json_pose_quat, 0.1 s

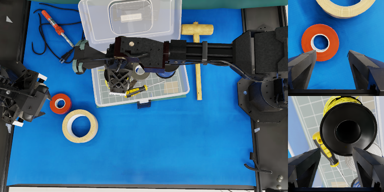R 29 58 127, 1 9 -100, 100 -6 0, 40. L -69 287 112, -13 -35 -93, -93 36 -1, 40. Camera -168 10 793, 20 -4 -98, 2 -100 5
{"right": {"position": [0.029, 0.058, 0.127], "rotation": [0.030, -0.726, -0.687, -0.033], "gripper": 0.040}, "left": {"position": [-0.069, 0.287, 0.112], "rotation": [0.154, 0.554, -0.811, 0.109], "gripper": 0.040}}

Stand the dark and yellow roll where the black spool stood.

{"right": {"position": [0.023, 0.067, 0.127], "rotation": [0.033, -0.724, -0.688, -0.035], "gripper": 0.041}, "left": {"position": [-0.071, 0.281, 0.124], "rotation": [0.171, 0.552, -0.808, 0.119], "gripper": 0.041}}
